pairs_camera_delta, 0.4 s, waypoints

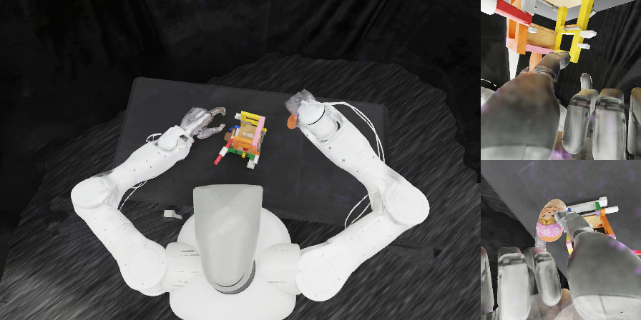R 203 -154 1077, 24 18 95, 26 93 -24, 28, tips -44 -78 198, -44 -116 199, -24 -78 98, -3 -82 92, 18 -87 80. L -69 -156 1156, 74 -12 66, 3 -98 -22, 32, tips -46 73 197, -45 112 197, -25 75 101, -5 78 96, 15 80 86. Camera 1288, -1 -30 -96

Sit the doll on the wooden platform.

R: position x=-154 y=-13 z=-13 rotation rx=+1.4 ry=-0.3 rz=-14.8 grip=-28 thumb thumb_x=+0 thumb_y=+0 thumb_z=+0 ring ring_x=+0 ring_y=+0 ring_z=+0 | L: position x=+0 y=+0 z=+0 grip=+2 thumb thumb_x=+0 thumb_y=+1 thumb_z=+0 index index_x=+0 index_y=-1 index_z=+0 little little_x=+0 little_y=+0 little_z=+0
